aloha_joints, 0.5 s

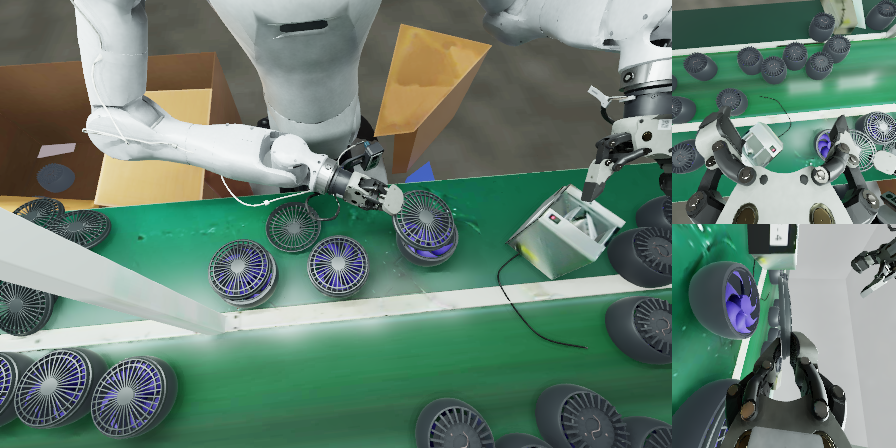R joints -62 -63 8 -102 -155 3 17, 276 159 150, 48 87 -13, 6 12 99, 12. L joints 99 -48 -129 -127 30 -4 -68, 415 423 347, 81 -10 -58, -12 -99 1, 121. Camera 568 -9 724, -42 6 -90, 13 99 0
[1.733, -0.840, -2.250, -2.213, 0.522, -0.071, -1.186, 1.00, -1.081, -1.097, 0.133, -1.778, -2.703, 0.052, 0.296, 0.10]

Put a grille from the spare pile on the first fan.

[1.733, -0.840, -2.250, -2.213, 0.522, -0.071, -1.186, 1.00, -1.066, -1.122, 0.114, -1.758, -2.694, 0.050, 0.305, 0.00]
